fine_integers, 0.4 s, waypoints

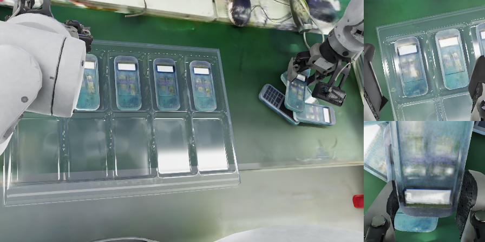R 477 -408 37, -12 4 -99, 35 94 -1, 54. L 464 182 206, 67 -12 -73, -18 -98 0, 77. Camera 146 190 704, 29 -35 -89, -11 -94 33
47669,-40817,3688,-5325,-29711,-250,5398,46390,18238,20621,28512,-2535,11212,7658

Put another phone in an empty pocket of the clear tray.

47773,-40640,5210,-5326,-29701,-247,1344,46380,18230,20626,28518,-2548,11213,7582
